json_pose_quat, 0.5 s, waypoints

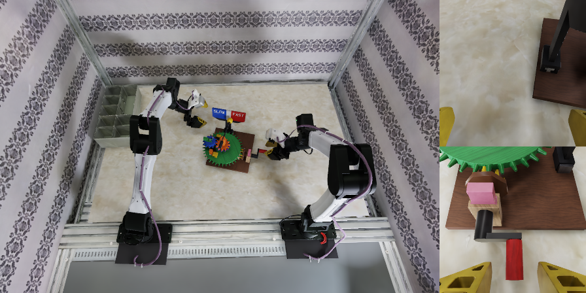R 312 -180 76, 20 73 -65, 97 -24 2, 34. L 502 83 74, -3 -86 -50, -100 4 -1, 89. Camera -177 22 957, 50 0 -87, -2 -100 -1
{"right": {"position": [0.312, -0.180, 0.076], "rotation": [0.251, -0.714, -0.562, -0.334], "gripper": 0.034}, "left": {"position": [0.502, 0.083, 0.074], "rotation": [0.358, 0.598, -0.628, 0.348], "gripper": 0.089}}

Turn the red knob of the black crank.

{"right": {"position": [0.315, -0.169, 0.055], "rotation": [0.252, -0.721, -0.561, -0.319]}, "left": {"position": [0.470, 0.118, 0.141], "rotation": [0.400, 0.566, -0.615, 0.377], "gripper": 0.090}}
